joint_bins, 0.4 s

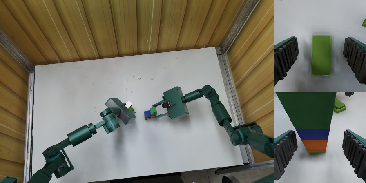R joints -71 84 97 -45 62 78 -112, 414 -92 50, -11 82 -56, 99 13 -1, 58. L joints 50 92 -30 -59 -27 59 -16, 442 56 39, 27 -34 -90, -78 -63 0, 59. Camera 47 33 1385, 35 -2 -94, -11 -99 -2

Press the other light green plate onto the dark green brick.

121 126 126 95 128 138 152 184 128 128 128 128 128 128 128 184
